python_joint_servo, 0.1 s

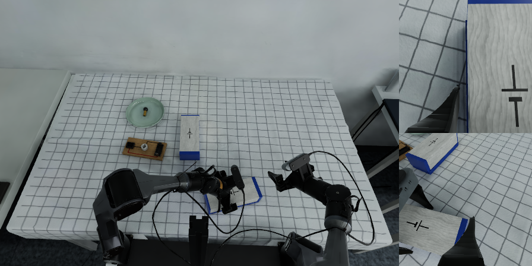R joints -27 52 -27 59 55 -88, 238 -245 166, 66 43 -62, 54 -84 -1, 71. L joints -61 105 -60 -17 21 27, 186 -87 42, 13 -47 -87, -96 -28 1, 99. Camera -133 21 928, 55 2 -83, 5 -100 1
right.servo_j([-0.473, 0.907, -0.480, 1.032, 0.953, -1.540])
right.gripper.move(0.071)
left.servo_j([-1.058, 1.824, -1.050, -0.305, 0.361, 0.465])
left.gripper.move(0.099)

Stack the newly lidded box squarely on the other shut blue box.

right.gripper.move(0.070)
left.servo_j([-1.061, 1.849, -1.056, -0.315, 0.342, 0.476])
left.gripper.move(0.100)
